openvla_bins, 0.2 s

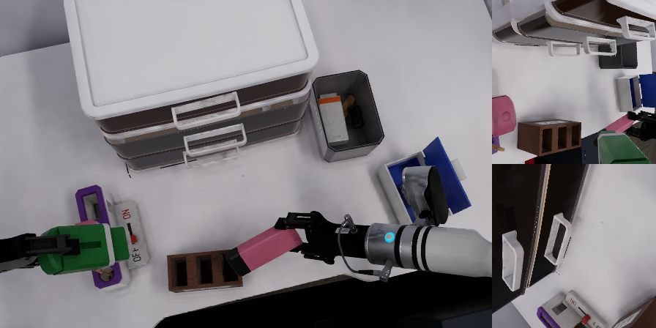R 70 109 810, -77 1 64, 43 75 50, 44. L -225 105 638, 69 6 72, 69 -33 -64, 33. Camera 978, 0 -28 -96

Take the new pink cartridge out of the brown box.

145 134 150 80 133 184 0 128 128 128 128 128 128 0
